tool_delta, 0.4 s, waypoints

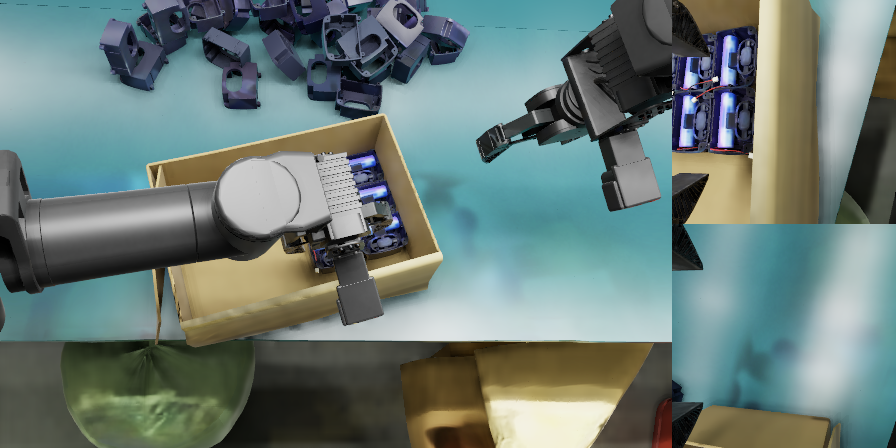R 293 659 390, -6 98 20, -96 0 -29, 107. L 63 767 303, 9 97 23, -95 15 -26, 100. Camera 850, 7 92 38, 100 -8 0

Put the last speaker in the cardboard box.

R500500500500500500501 L451475415485499500507
